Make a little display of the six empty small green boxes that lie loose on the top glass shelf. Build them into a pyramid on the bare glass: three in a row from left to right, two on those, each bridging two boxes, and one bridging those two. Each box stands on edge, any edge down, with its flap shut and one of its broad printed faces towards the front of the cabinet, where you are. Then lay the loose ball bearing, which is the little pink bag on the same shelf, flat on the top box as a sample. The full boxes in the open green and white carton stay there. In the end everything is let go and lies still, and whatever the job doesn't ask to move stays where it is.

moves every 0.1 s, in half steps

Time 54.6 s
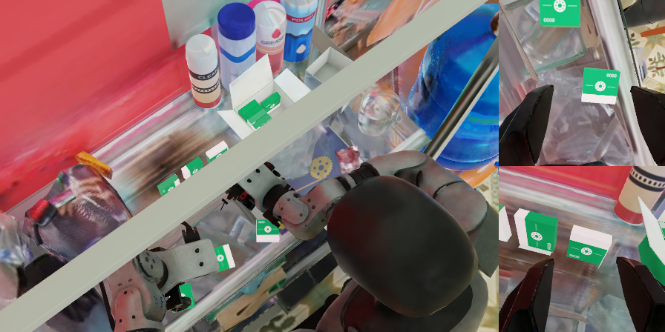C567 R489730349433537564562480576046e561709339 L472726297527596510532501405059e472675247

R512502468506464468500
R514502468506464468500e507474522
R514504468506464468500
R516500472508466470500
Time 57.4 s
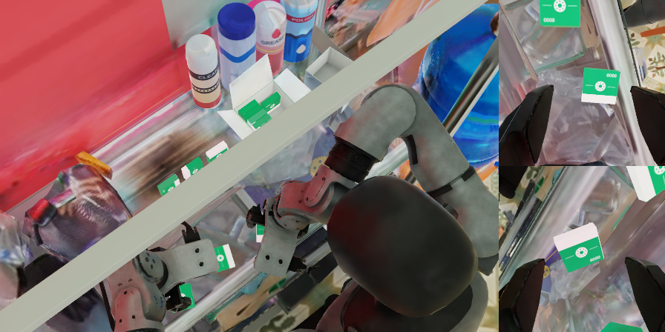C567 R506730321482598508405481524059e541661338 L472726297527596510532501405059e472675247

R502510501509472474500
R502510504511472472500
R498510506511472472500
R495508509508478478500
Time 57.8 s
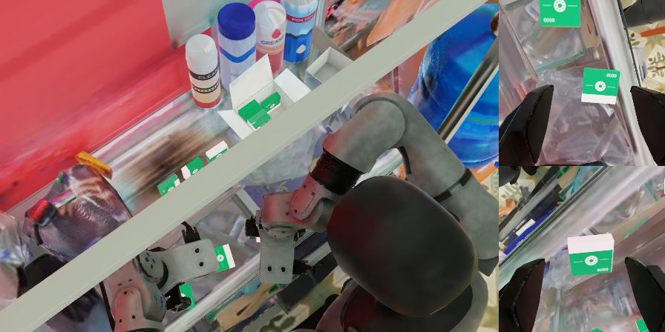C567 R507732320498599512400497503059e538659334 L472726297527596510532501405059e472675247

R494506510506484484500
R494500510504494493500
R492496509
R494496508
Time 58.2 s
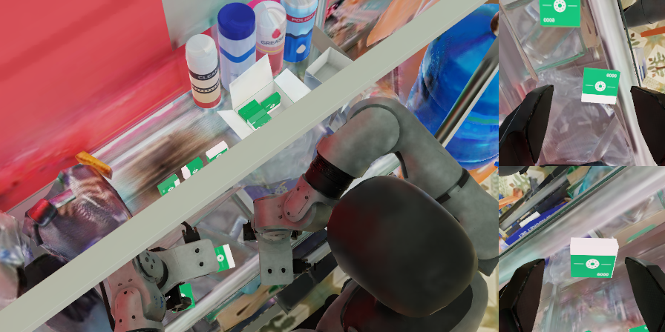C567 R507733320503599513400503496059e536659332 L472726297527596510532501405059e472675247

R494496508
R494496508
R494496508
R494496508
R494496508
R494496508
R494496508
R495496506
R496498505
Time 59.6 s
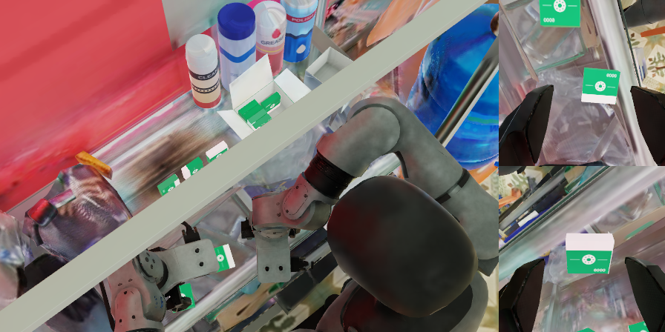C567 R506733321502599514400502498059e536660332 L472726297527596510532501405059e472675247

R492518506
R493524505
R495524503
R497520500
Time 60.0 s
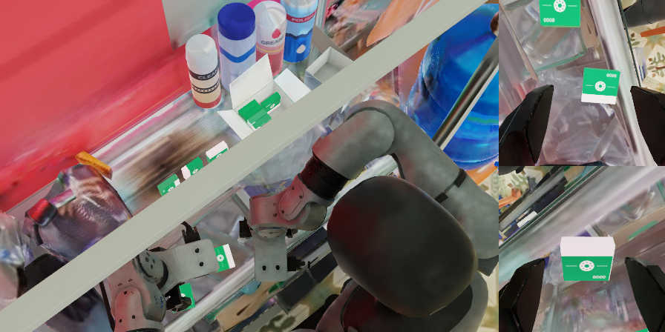C567 R506736322503599514400503499059e535662332 L472726297527596510532501405059e472675247

R498516499
R498510499500498500495
R498504499500498500495
R498502499500500500490
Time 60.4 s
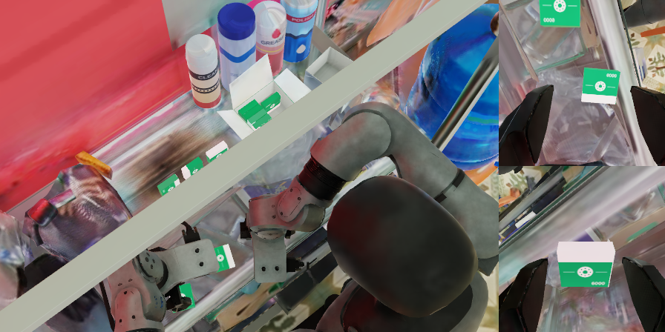C567 R506737322502599514400503499053e535663332 L472726297527596510532501405059e472675247

R500502497500500500490
R500502497500500500490
R503502497500500500490
R500502497499500502490
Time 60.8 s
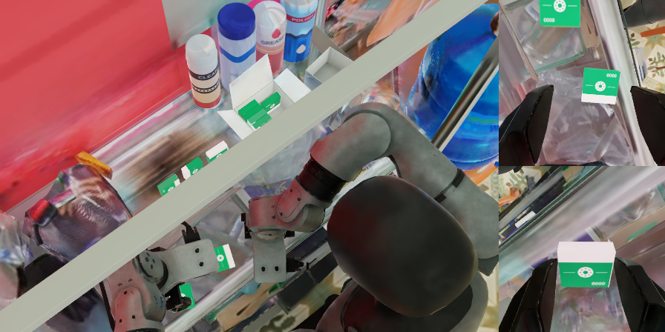C567 R505738322502599514400502499040e535663332 L472726297527596510532501405059e472675247

R501502496497498500490
R501502496497498500495
R501502496498498499495
R501490498497502503495
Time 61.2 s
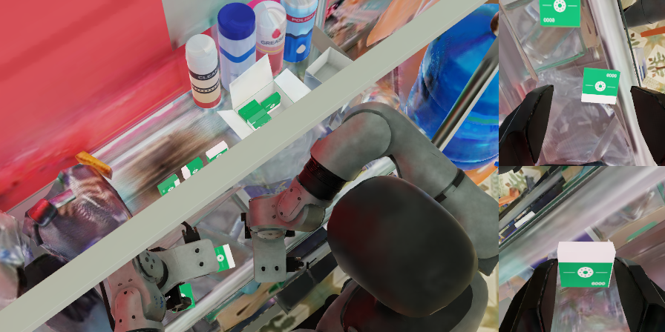C567 R505737322502599514400502499040e535663332 L472726297527596510532501405059e472675247

R500478500498506506505
R500482497498504506500
R499492492
R501498493
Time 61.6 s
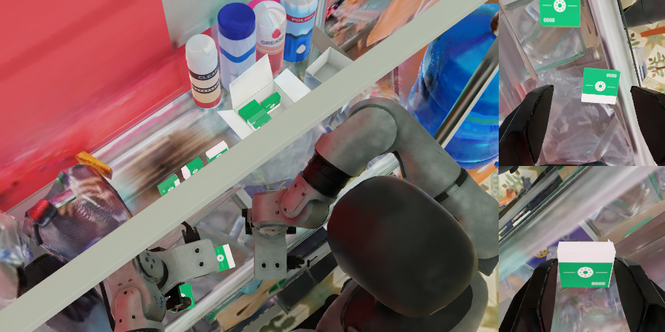C567 R505735323500599514400499501040e536661333 L472726297527596510532501405059e472675247

R500498494
R500498494
R498498496
R498498496
R498498496
R498498496
R498498496
hold
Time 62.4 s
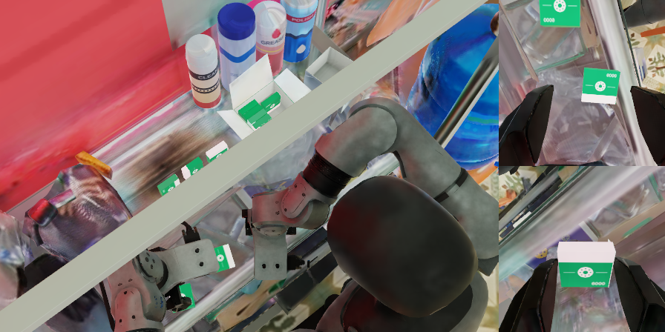C567 R505735322499599514400499500040e536661333 L472726297527596510532501405059e472675247

hold
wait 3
R499492502495512512500
R496484505492524522500
R495480506489532528500
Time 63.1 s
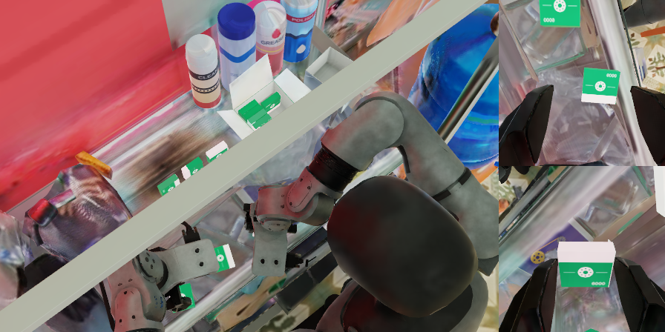C567 R504733323491599511401490510040e539661336 L472726297527596510532501405059e472675247

R495482503488530529500
R493480505490530531500
R492480506490530531500
R488480508490530531500
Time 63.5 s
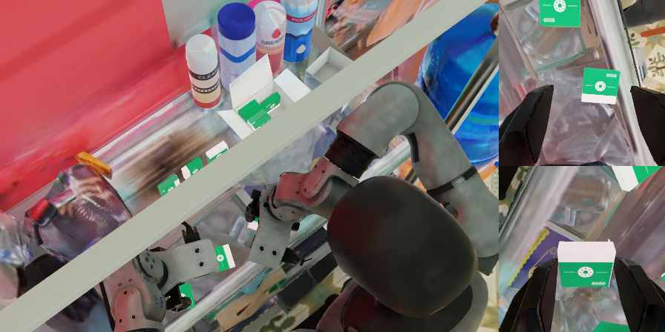C567 R503729325474596508408473530040e544662341 L472726297527596510532501405059e472675247

R488482511490532531500
R487482512490532531500
R485480511488530532500
R483480514488530532500
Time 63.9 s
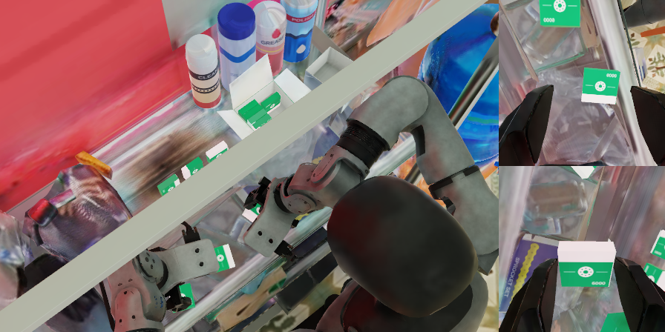C567 R501727328458591509423460550040e548667345 L472726297527596510532501405059e472675247

R483480514490530533500
R481480516490530533500
R480480517490530533500
R480480517490530533500
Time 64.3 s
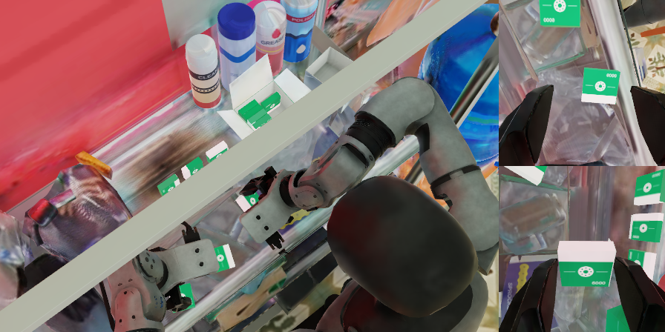C567 R498724331444581513444450566040e552674348 L472726297527596510532501405059e472675247

R479480516488530532500
R477480517487530534500
R476482519489532535500
R476484522489532535500
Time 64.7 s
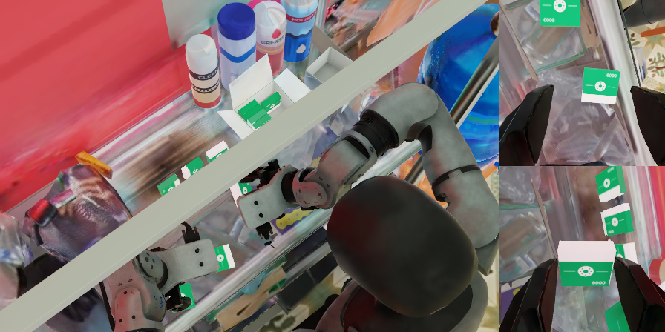C567 R494722335432570521468446578040e556680349 L472726297527596510532501405059e472675247

R476484522489530535500
R477484520489530535500
R476482522489532535500
R475482523490532536500
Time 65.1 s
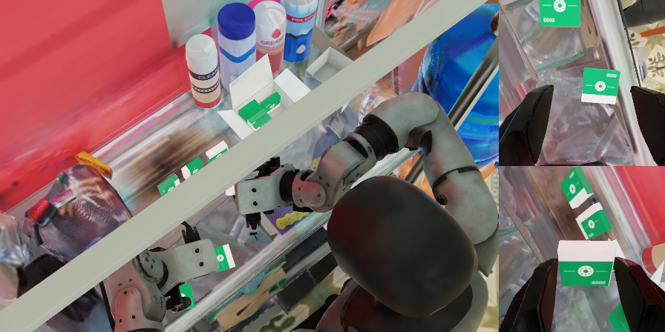C567 R491721339425559531495448585040e558686349 L472726297527596510532501405059e472675247

R475484523490532536500
R475484523490532536500
R475482523490532536500
R476484525492532538500
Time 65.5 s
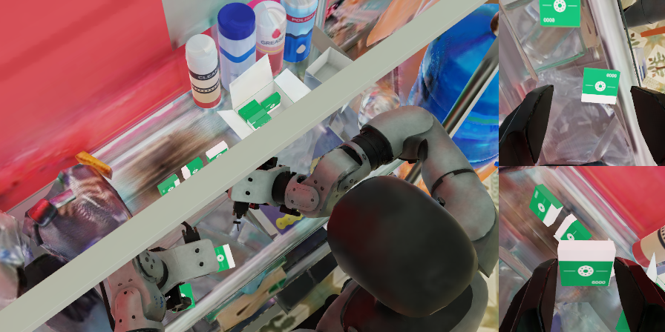C567 R487720343423546543521455587040e558693347 L472726297527596510532501405059e472675247

R478484526492532538500
R478484526492532538500
R479484524492532538500
R481488523490532536500
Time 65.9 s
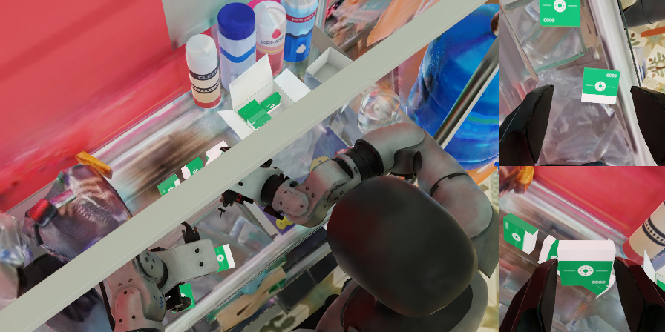C567 R483720347425534556546467582040e557700344 L472726297527596510532501405059e472675247

R482488524490532536500
R483488523492532538500
R485490521492532538500
R491490513495522527500
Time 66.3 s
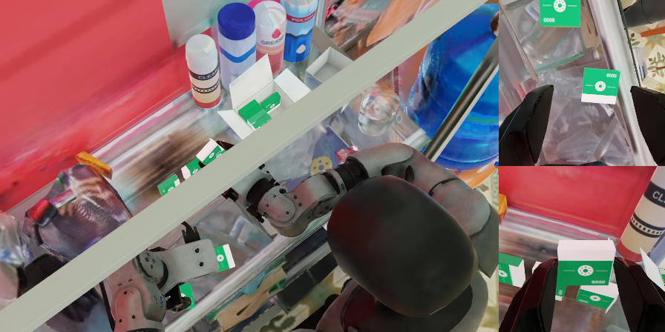C567 R480720351431524569566482573040e554706339 L472726297527596510532501405059e472675247

R492490512496518523500
R492492509495520525500
R491496508493518523500
R492496509496516520500
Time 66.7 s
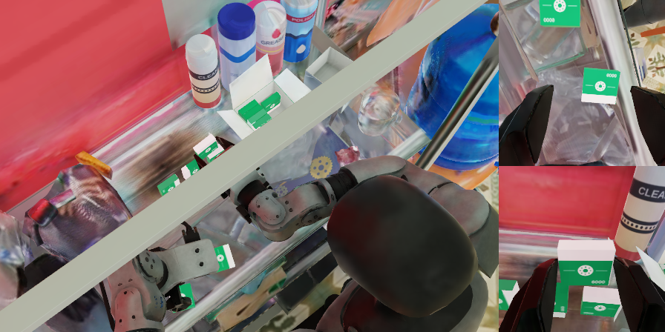C567 R479719354438518576576492564040e552709335 L472726297527596510532501405059e472675247

R492496509497512516500
R492498503497508513500
R493496499498502509500
R495496493
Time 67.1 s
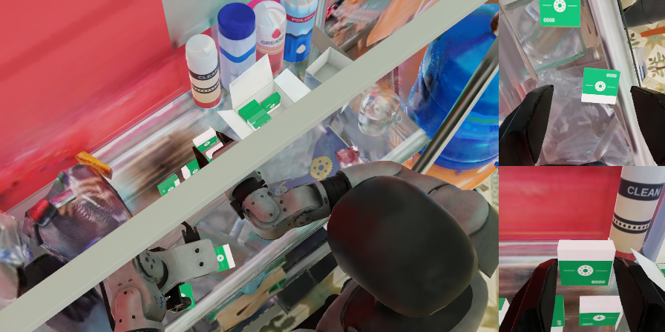C567 R479720356442516580581497559040e550709333 L472726297527596510532501405059e472675247

R495494490
R496494489
R495494488
R495494488
R495494488
R495496488
R495494488
R496494489
R496494489
R495494488
R495496488
R491502482
R490508475499494504500
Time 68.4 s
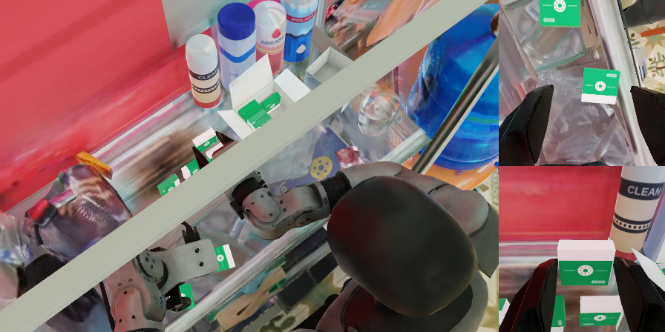C567 R479720356442516580581498559040e550710333 L472726297527596510532501405059e472675247

R491514477500494503500
R491514477500492503500
R491512482500494503500
R493510484500494503500
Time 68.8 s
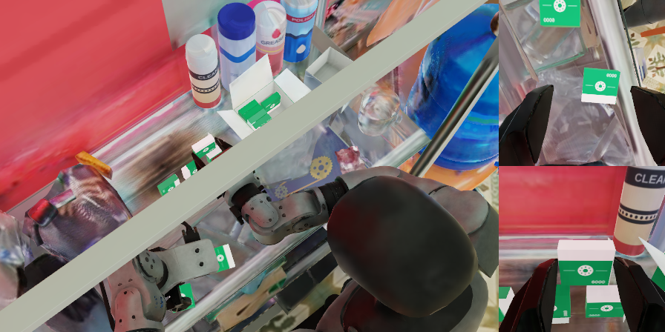C567 R478723355441516579580498560040e550711332 L472726297527596510532501405059e472675247

R495508485
R495506485
R495502485
R493500484
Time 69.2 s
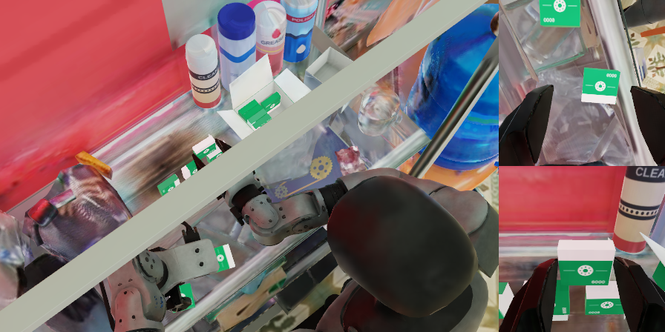C567 R478724355441516579580498560040e550711331 L472726297527596510532501405059e472675247

R493500484500496503514
R493500484500496503506
R495498485
R495498485500494503500
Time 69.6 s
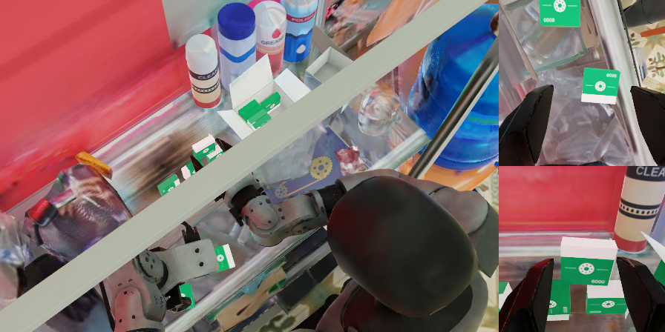C567 R478725355442516580580498559046e550711331 L472726297527596510532501405059e472675247

R495498485500494503500
R495496485500494503500
R495496485
R497496479
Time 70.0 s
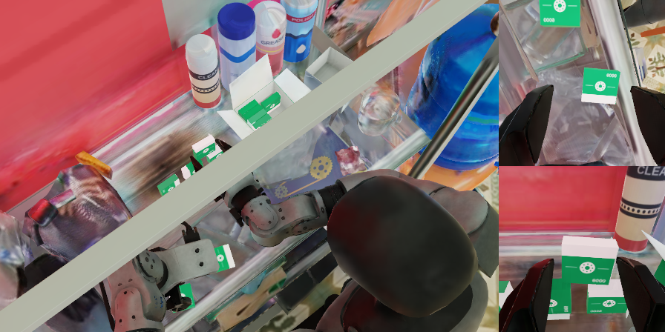C567 R478725355441516579580499560046e550712331 L472726297527596510532501405059e472675247

R501494474
R507492467
R512492461
R528492458499498502500
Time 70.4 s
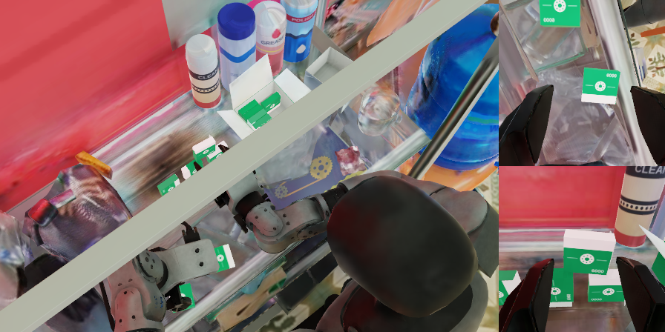C567 R480724351441516579580499560046e552713330 L472726297527596510532501405059e472675247

R541490458497502500500
R558490466494506498500e537528484
R570492473493508496500e547532482
R577488484493510499500
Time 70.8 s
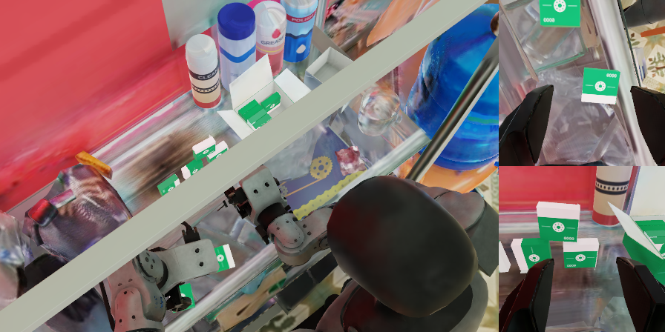C567 R492725348447522582584497555046e559717329 L472726297527596510532501405059e472675247

R576482491494508500500 L508502506497500503500
R577488492492508501500 L514504512496500507500
R576494491490506499500e563524475 L518504516497500510500e497490516
R578498495489506501500e570524467 L529506525496500517500e494490529
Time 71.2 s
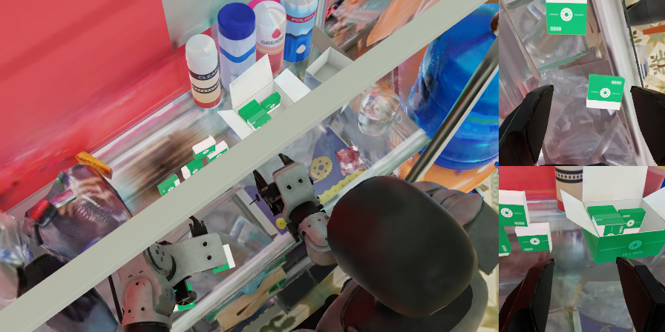C567 R507726349455528585588497548046e570719328 L474725300522597510532502405059e471674250

R578492504493506502500 L541514529492500519500
R574488505495504503500 L548522530487498518500
R572496501490504502509e572502472 L537516531491496523500
R574504500486504501509e575500461 L531514529492496525500
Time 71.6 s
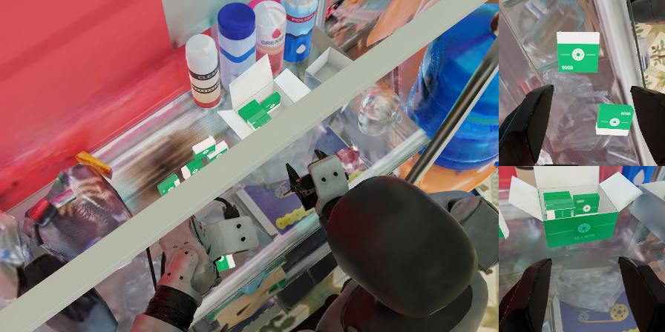C567 R522727351460533586590497543052e583720325 L483728306512599503531499405059e469674260

R574502505489504501505 L526514528492496528500
R567498510492504501500 L516512521494496526500
R554506504487504502500 L507510514496496523500
R543508499486504504500e546486471 L501506508497496519500
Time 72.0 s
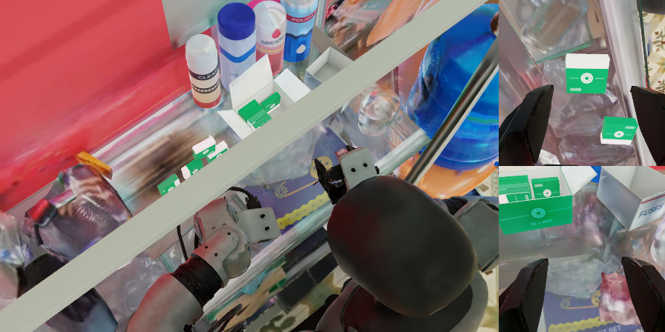C567 R534728354465538586592497539054e595717321 L487730309500600499532499405059e470675272

R535508499487502502500e537490469 L501504508499500517500
R528504498490502502500 L501502508498500514500
R520502496493500502500 L499502507500500513500
R515508492492500501500 L498502506499500510500
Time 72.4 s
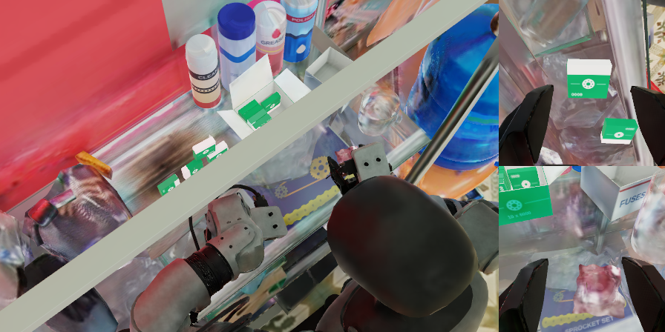C567 R540729355468542585593498536054e600715318 L488731310493600496532499405059e471675277

R512510492492500501500 L495500506501500508500
R509512492489500501500 L495500506501500508500
R509514492489502501500 L496500507501502511500
R511518491488502498500 L498500506501502511500
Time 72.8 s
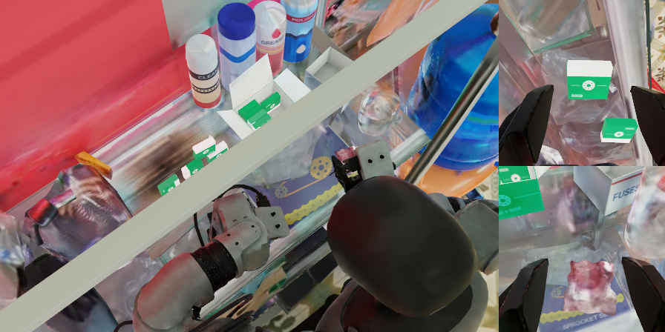C567 R542731356470545584594498535054e601714317 L488732310489599495532499405059e472675279

R509516489490502499500 L495500506502502510500
R505510488493500499500 L496498505502500507500
R502506488 L496498505
R502504488 L498496506
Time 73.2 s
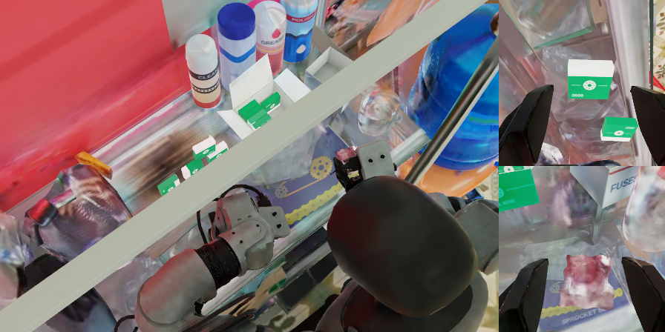C567 R542732356471547583594499534054e601714317 L488732310487599494533499406059e472675280

R501502490 L498496506
R499502489 L498498506
R499504489 L498498506
R500504487 L496498505
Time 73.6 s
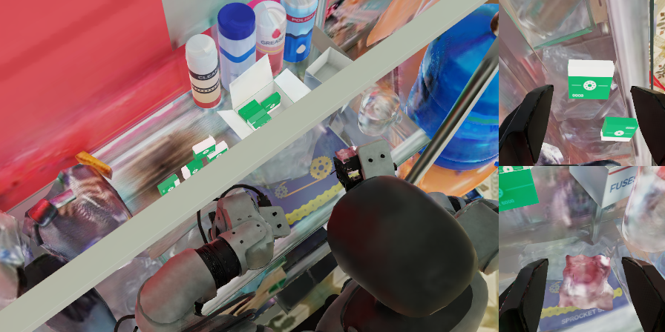C567 R542732356471548583594498534054e602714317 L488732310487599494533499406059e472675281

R499502489 L496498505
R499502489 L496496505
R499502489 L498496506
R500502487 L498496506
R499502489 L498498506
R499502489 L498498506
R500502487 L496510505
R500502487 L493522505
R499502489 L493518505
R499502489 L495514506
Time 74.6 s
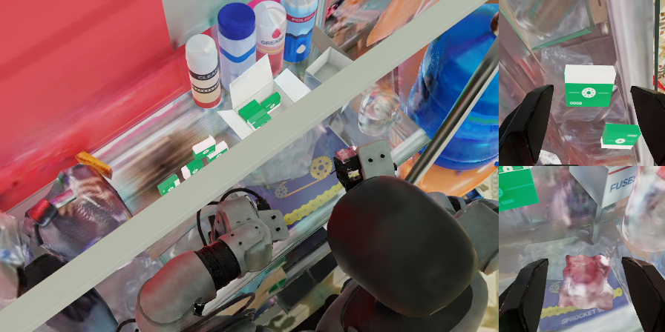C567 R542732356471548583594498534054e601714317 L487735310487599494533499406059e472677280

R500502487 L496516507
R499502489 L498514506
R499502489 L496508507
R500502487 L496506507
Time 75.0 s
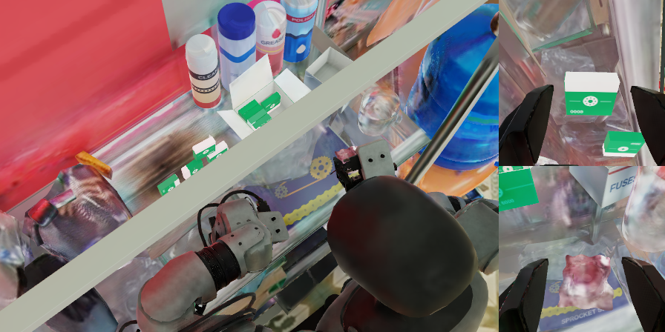C567 R543732356471548583594498534054e601714317 L487738310487599495533499405059e472679281

R500502487 L498506506503504503495
R499502489 L498502506502504501495
R499502489 L496500505503502503490
R499502489 L496498505503502503490
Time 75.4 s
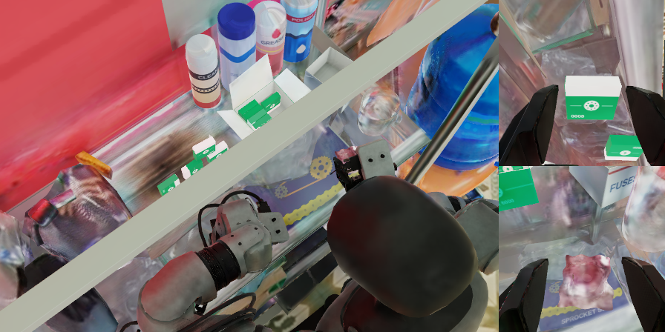C567 R543732356471548583594498534054e602714317 L487738310487599495532499405049e472679281

R499502489 L496498505503502503490
R500502487 L496498505502500501490
R499502489 L496498505502500501490
R499502489 L496498505502502501490
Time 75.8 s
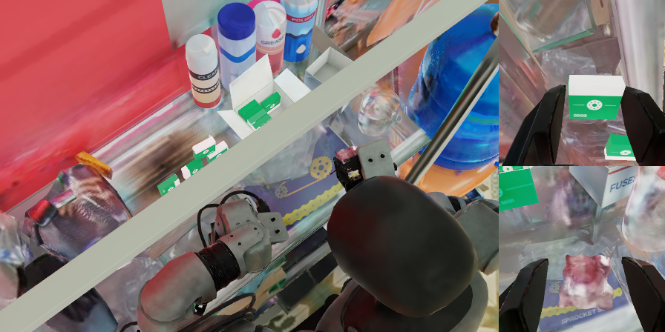C567 R543732356471548583594498534054e602714317 L487738310487599495532499405040e472679281

R499502489 L498498506503502503495
R500502487 L498498506503502503495
R500502487 L498486506503498500495
R499502489 L498474506504496495505
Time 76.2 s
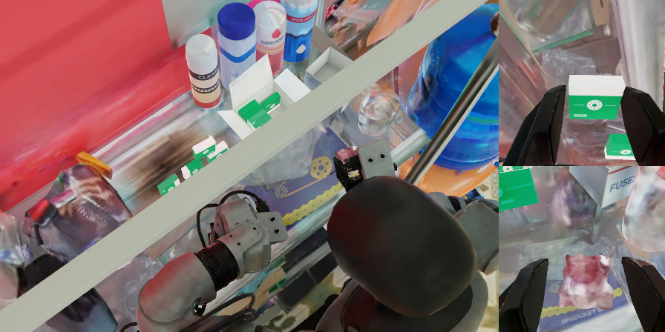C567 R543732356471548583594498534054e602714317 L487738311488599495533500406040e472679280

R499502489 L499476507504498495500
R499502489 L502486504
R499502489 L502494504
R499502489 L499496504
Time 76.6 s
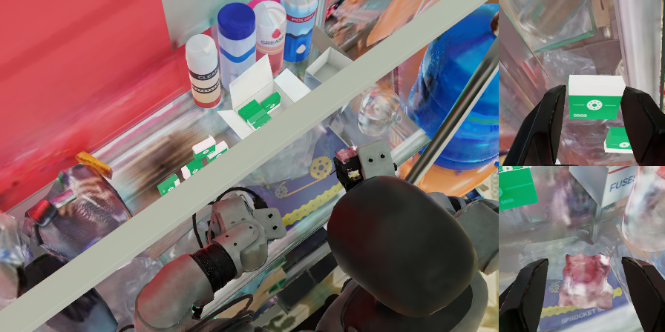C567 R543732356471548583594499534054e602714317 L487736311490599496534500406040e471678279

R499502489 L499496504
R499502492 L499496504
R500502494 L499496504
L499496504
